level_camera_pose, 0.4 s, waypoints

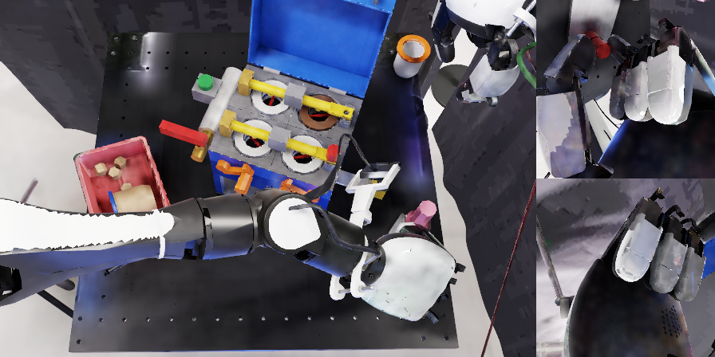R 225 520 363, -41 91 -12, 28 0 -96, 35, tips 32 101 72, 33 40 78, 25 75 6, 39 75 -6, 52 74 -22. L 167 687 179, 6 99 16, 94 -1 -33, 13, tips 23 -87 66, 22 -46 69, 23 -72 9, 39 -70 -3, 56 -67 -12. Camera 721, 1 92 40, 100 -1 0
R556630341459591488528500404035t500500500i500500500m500500500r500500500l500500500 L542672295506599516594499467013t500500500i500500500m500500500r500500500l500500500

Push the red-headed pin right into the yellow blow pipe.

R556630341459591488528500404040t500499500 L541669295506598517594500467000
